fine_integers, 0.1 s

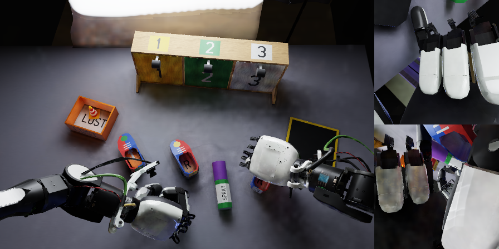R 368 -145 38, -14 8 -99, -50 -87 0, 63, tips 38 115 70, 42 28 76, 22 73 5, 37 71 -9, 48 71 -25. L 292 87 19, 5 -3 -100, -52 -85 0, 57, tips 43 -113 73, 43 -31 76, 22 -72 11, 34 -72 -3, 47 -70 -18. Camera 173 51 726, 40 1 -92, 2 -100 0
36821,-14530,3809,-29834,7902,2486,6252,3814,11524,6963,4202,2839,7620,2211,7344,470,3684,7143,-896,4828,7061,-2545,29193,8702,1933,30043,-8415,857,5661,4319,-11320,7250,4308,-3084,7604,2185,-7220,1083,3435,-7164,-333,4702,-7013,-1825

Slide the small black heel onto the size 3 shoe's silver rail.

36859,-14331,3044,-29808,7845,2540,6797,3819,11490,6962,4207,2873,7615,2211,7344,470,3683,7143,-898,4828,7062,-2545,29287,8786,1437,30041,-8409,839,6202,4326,-11261,7246,4321,-3173,7585,2185,-7220,1082,3435,-7164,-333,4703,-7013,-1824
